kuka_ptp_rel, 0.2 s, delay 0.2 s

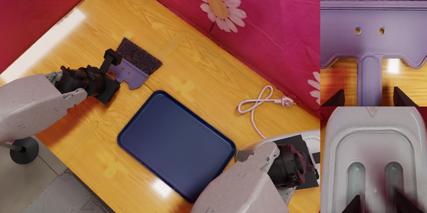R joints -15 0 -4 70 -33 -39 -43, 679 -323 189, 48 -35 -81, -59 -81 0, 34. L joints 2 5 -12 -69 24 41 -18, 546 184 32, 45 3 -89, 10 -100 1, 46. Torso joints -65. Camera 430 -124 819, 20 18 -96, 67 -74 0

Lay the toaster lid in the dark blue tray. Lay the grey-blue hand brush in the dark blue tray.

R: PTP_REL {A1 -0.28, A2 -0.12, A3 0.08, A4 -0.81, A5 0.03, A6 0.45, A7 0.23}
R: GRIP(35.2)
L: PTP_REL {A1 0.30, A2 0.12, A3 -0.03, A4 0.68, A5 -0.03, A6 -0.37, A7 0.36}
L: GRIP(46.0)
